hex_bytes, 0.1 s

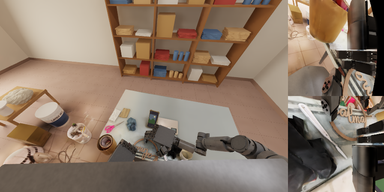R 75 787 216, -12 98 -15, 33 -10 -94, 91, tips -107 -29 156, -157 -124 149, -136 -146 145, -51 -80 43, -34 -101 43. L -133 800 172, -32 89 32, -10 -37 92, 13, tips -108 64 135, -105 83 128, -75 91 131, -47 84 41, -28 103 41. Base. Camera 807, -1 74 68, 100 1 0

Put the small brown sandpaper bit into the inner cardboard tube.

800800800800800800736800800800800800800800800800800800800800800800800800800800800800EF6800800800800800800800800800800800800800800800800800800
